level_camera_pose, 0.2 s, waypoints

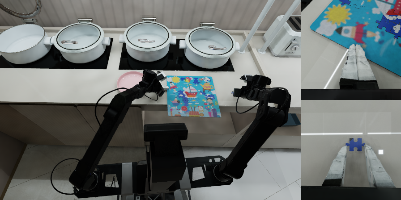R 524 773 565, 4 74 67, 100 0 -6, 32. L 109 794 610, 77 50 40, 46 1 -89, 0. Camera 809, 0 84 55, 100 0 0
R631693391504574567600500494032 L527699402577550540546501411000

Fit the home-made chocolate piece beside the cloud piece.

R631694391503574567600500495033
